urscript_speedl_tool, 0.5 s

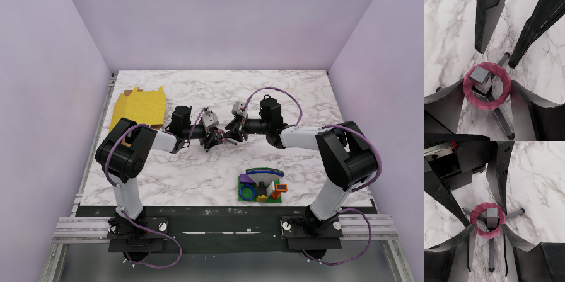R 62 745 453, -92 31 21, 22 -1 97, 33. L 31 786 460, 92 31 25, 26 1 -96, 56. Camera 848, 0 88 48, 100 0 0

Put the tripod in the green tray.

speedl(in_tool([0.001, 0.001, 0.028, 0.00, 0.00, 0.00]), a=5) # right
rq_move(155) # right
speedl(in_tool([0.000, -0.001, 0.000, 0.00, 0.00, 0.01]), a=5) # left
rq_move(210) # left
